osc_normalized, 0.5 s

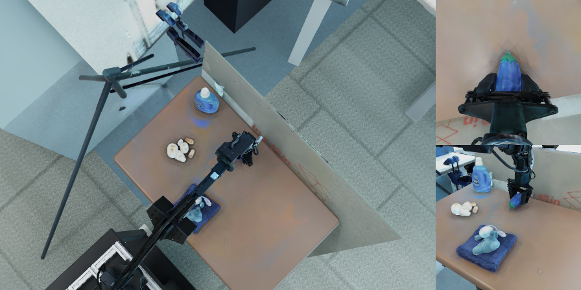R 470 37 25, 0 0 -100, 27 96 0, 37. Camera 290 -56 1185, 12 13 -98, 72 -69 0

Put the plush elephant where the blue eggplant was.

[-0.006, 0.009, 0.020, 0.001, -0.004, 0.001, -0.96]
